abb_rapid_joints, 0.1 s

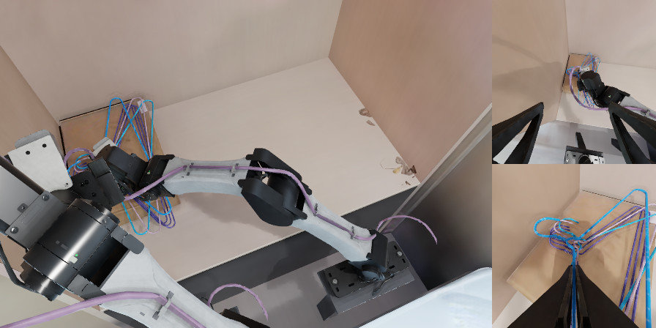R joints 53 144 121 -19 17 17, 433 285 138, 66 40 -64, 49 -87 -4, 4. L joints 38 65 105 -83 22 19, 218 299 458, 76 11 -64, 15 -99 1, 89. Camera -110 143 945, 47 -19 -86, -37 -93 0
T_ROB_R: MoveAbsJ [53.1,143.5,120.8,-19.1,17.0,17.4], vmax, fine, tool0;
T_ROB_R: g_MoveTo 3.7;
T_ROB_L: MoveAbsJ [37.5,65.2,104.5,-83.1,22.1,19.0], vmax, fine, tool0;
T_ROB_L: g_MoveTo 89.3;

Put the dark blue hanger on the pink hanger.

T_ROB_R: MoveAbsJ [52.7,145.5,120.6,-18.7,19.9,17.2], vmax, fine, tool0;
T_ROB_R: g_MoveTo 0.0;
T_ROB_L: g_MoveTo 89.6;
